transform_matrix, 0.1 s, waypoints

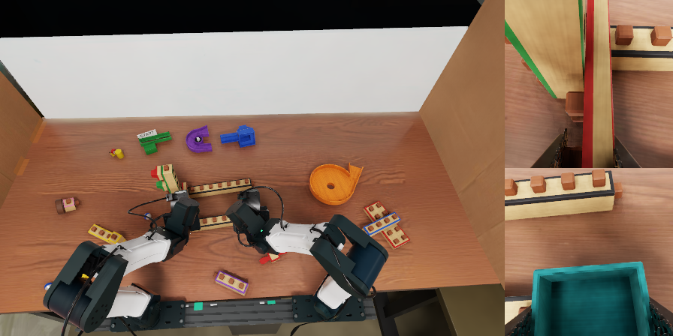R 288 -37 67, 72 10 -68, 13 -99 -1, 63. L 300 172 52, 73 9 -68, 12 -99 0, 27. Camera -150 -30 964, 56 -2 -83, -4 -100 0
right matrix: 0.680 0.126 0.723 0.288 0.081 -0.992 0.096 -0.037 0.729 -0.007 -0.685 0.067; gripper: 0.063
left matrix: 0.676 0.123 0.727 0.300 0.087 -0.992 0.087 0.172 0.732 0.004 -0.681 0.052; gripper: 0.027

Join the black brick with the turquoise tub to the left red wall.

right matrix: 0.681 0.184 0.709 0.286 0.032 -0.974 0.222 -0.007 0.732 -0.128 -0.669 0.080; gripper: 0.022
left matrix: 0.654 0.057 0.754 0.307 0.140 -0.989 -0.047 0.144 0.743 0.136 -0.655 0.064; gripper: 0.000
